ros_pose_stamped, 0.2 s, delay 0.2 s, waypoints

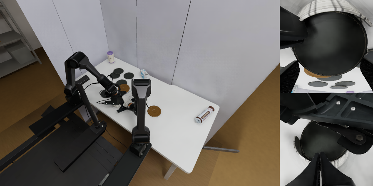R 182 11 48, 12 87 -48, 99 -14 -1, 0. L 214 76 57, 39 24 -89, -55 84 -2, 97. Camera -265 -489 890, 54 39 -74, 59 -81 0
right_pose: {position: {x: 0.1818, y: 0.0114, z: 0.0485}, orientation: {x: -0.653, y: -0.561, z: -0.382, w: 0.336}}
right_gripper: {position: 0.0000}
left_pose: {position: {x: 0.2137, y: 0.0760, z: 0.0573}, orientation: {x: -0.280, y: 0.930, z: 0.060, w: 0.229}}
left_gripper: {position: 0.0965}

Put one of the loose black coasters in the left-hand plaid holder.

right_pose: {position: {x: 0.1845, y: 0.0090, z: 0.0455}, orientation: {x: -0.660, y: -0.564, z: -0.377, w: 0.321}}
left_pose: {position: {x: 0.2119, y: 0.0773, z: 0.0554}, orientation: {x: -0.285, y: 0.931, z: 0.059, w: 0.221}}
left_gripper: {position: 0.0998}
